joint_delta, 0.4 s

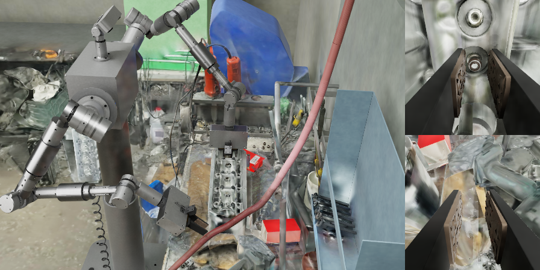R joints 61 -105 -69 -132 32 54 -10, 372 -437 157, 78 2 -62, 0 -100 -2, 19. L joints -53 108 70 -81 -28 -46 -113, 428 -4 111, -1 0 -100, -100 -4 1, 18. Camera 487 -1560 1301, -9 82 -56, 99 10 0

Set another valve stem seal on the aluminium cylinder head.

R500500500500500500500501 L494497502503502491498501
